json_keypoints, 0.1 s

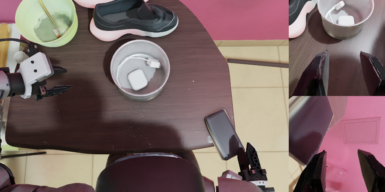R 66 -276 57, 95 -4 -32, 31 -15 94, 41. L 278 192 194, 23 -70 -67, -95 -32 2, 39. Camera 111 12 743, 19 -2 -98, -9 -100 0
{"right": {"points": [-48.1, -271.3, 94.7, 56.4, -271.4, 28.4, 75.0, -280.5, 85.4]}, "left": {"points": [251.1, 276.6, 274.5, 250.4, 182.7, 194.1, 306.4, 201.6, 193.2]}}

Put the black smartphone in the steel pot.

{"right": {"points": [-92.3, -294.5, 72.6, 7.8, -279.1, 1.6, 29.2, -276.0, 57.9]}, "left": {"points": [251.1, 276.5, 274.5, 250.6, 182.7, 194.1, 306.2, 201.5, 193.3]}}
